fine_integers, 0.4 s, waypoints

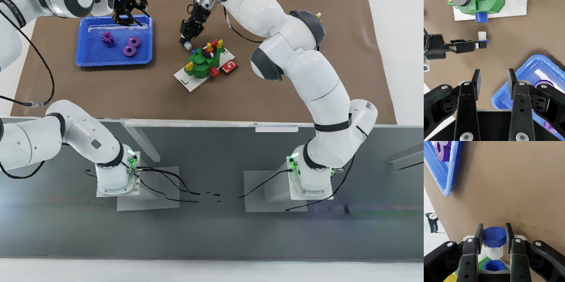R 499 131 35, -48 52 -71, 47 -53 -71, 34. L 410 254 261, 21 -37 -91, -59 69 -42, 37. Camera -281 14 1001, 31 -1 -95, 1 -100 1
49911,13060,3511,-22299,-8537,3614,3424,40952,25408,26145,-10201,28148,-6575,3734

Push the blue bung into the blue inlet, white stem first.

49561,12912,3490,-22279,-8469,3584,0,40986,25403,26170,-10199,28135,-6584,3686
